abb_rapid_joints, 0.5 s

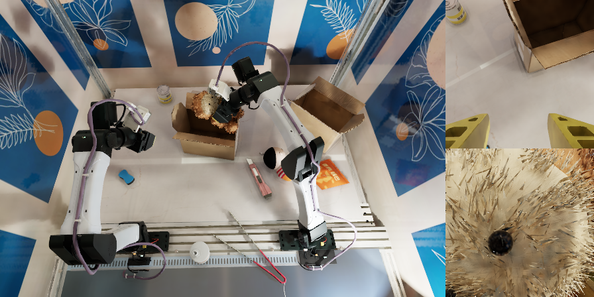R joints 28 127 138 -71 -33 -36, 408 18 267, 12 69 -71, 96 -25 -8, 60. L joints 1 70 79 -63 20 25, 293 253 290, 56 -33 -76, -49 -87 1, 42. Camera -169 -5 998, 50 0 -87, -1 -100 -1
T_ROB_R: MoveAbsJ [27.7,126.7,138.4,-70.8,-33.3,-35.6], vmax, fine, tool0;
T_ROB_R: g_MoveTo 59.7;
T_ROB_L: MoveAbsJ [0.8,69.5,78.8,-63.3,19.6,24.8], vmax, fine, tool0;
T_ROB_L: g_MoveTo 42.3;

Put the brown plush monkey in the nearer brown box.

T_ROB_R: MoveAbsJ [27.1,127.9,141.2,-67.1,-36.2,-37.8], vmax, fine, tool0;
T_ROB_R: g_MoveTo 48.8;
T_ROB_L: g_MoveTo 42.4;
